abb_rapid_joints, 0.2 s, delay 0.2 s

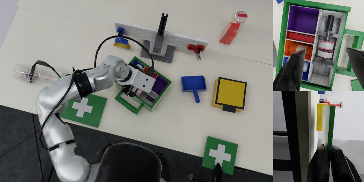R joints 40 -47 19 4 -51 0 -65, 122 -271 22, 100 7 -3, 3 2 100, 4. L joints -93 55 -79 1 -35 32 -60, 305 51 108, 1 -41 -91, -98 19 -9, 58. Camera 74 -2 940, 25 6 -97, 24 -97 0
T_ROB_R: MoveAbsJ [40.1,-47.2,18.6,4.1,-51.1,0.4,-65.1], vmax, fine, tool0;
T_ROB_R: g_MoveTo 4.2;
T_ROB_L: MoveAbsJ [-93.5,54.9,-78.6,1.1,-34.6,32.0,-59.7], vmax, fine, tool0;
T_ROB_L: g_MoveTo 57.7;

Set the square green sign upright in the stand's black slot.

T_ROB_R: MoveAbsJ [40.5,-55.2,14.2,-12.3,-56.0,7.2,-56.2], vmax, fine, tool0;
T_ROB_R: g_MoveTo 0.0;
T_ROB_L: MoveAbsJ [-79.4,77.2,-66.2,-25.2,-53.1,46.5,-22.3], vmax, fine, tool0;
T_ROB_L: g_MoveTo 81.8;
